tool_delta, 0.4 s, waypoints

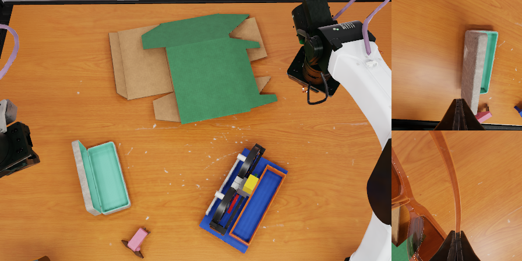R 246 732 433, 20 94 29, 83 -1 -55, 3. L -321 680 236, 24 96 16, 89 -29 36, 0. Camera 850, -2 92 40, 100 2 0

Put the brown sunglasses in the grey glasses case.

R479461458512529468497 L501504490489499505500
